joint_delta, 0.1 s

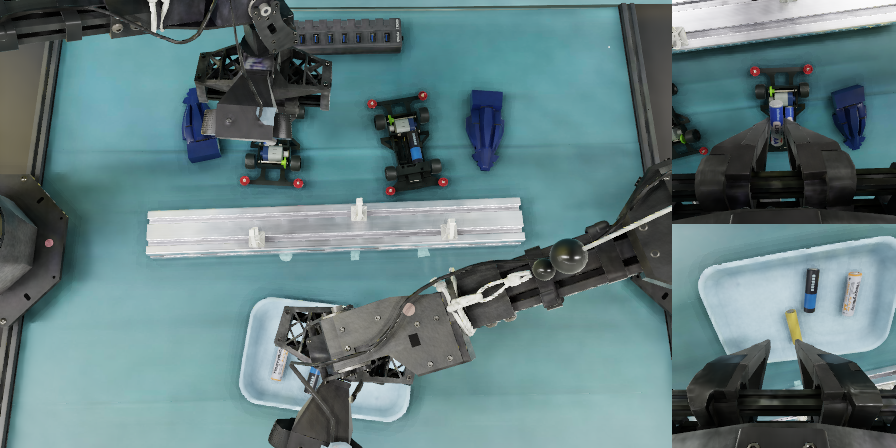R joints 16 32 -11 -1 71 -57, -129 -3 69, 4 -2 -100, 28 96 -1, 25. L joints 26 17 6 -10 73 123, 145 91 107, -20 2 -98, 7 100 1, 11. Camera -180 9 792, 27 0 -96, 0 -100 0

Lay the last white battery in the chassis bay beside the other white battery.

R510586373508523525502 L535556491490459532489
